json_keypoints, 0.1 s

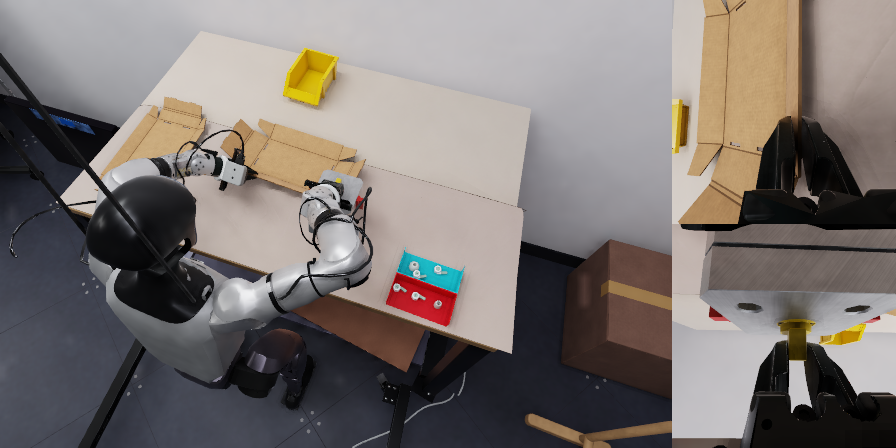R 374 -145 144, 79 6 -61, -8 100 0, 12. L 401 105 27, 51 -57 -64, -78 -1 -62, 6. Camera -145 -360 937, 46 19 -86, 38 -92 0
{"right": {"points": [279.2, -152.1, 216.7, 375.6, -160.7, 143.9, 373.1, -128.7, 143.9]}, "left": {"points": [339.7, 173.3, 104.2, 391.2, 105.0, 19.0, 411.8, 105.2, 35.2]}}

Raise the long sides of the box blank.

{"right": {"points": [279.2, -152.0, 216.7, 375.0, -154.5, 143.8, 373.4, -134.6, 143.8]}, "left": {"points": [337.9, 174.2, 106.6, 392.5, 106.6, 23.2, 408.2, 106.9, 35.6]}}
